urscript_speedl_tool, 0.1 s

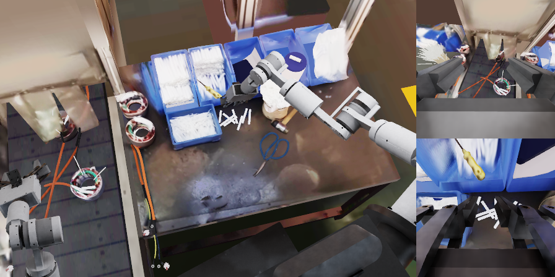R 88 1419 768, -20 95 24, 96 15 22, 30. L -536 1119 388, -35 65 68, 90 3 44, 74. Base. Camera 1506, 0 92 40, 100 0 0

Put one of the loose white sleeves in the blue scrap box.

speedl(in_tool([-0.179, 0.060, 0.018, -0.38, -0.46, 1.06]), a=5) # right
rq_move(142) # right
speedl(in_tool([0.000, 0.000, 0.000, 0.00, 0.00, 0.00]), a=5) # left
rq_move(0) # left
set_base([0.000, 0.000, 0.00])
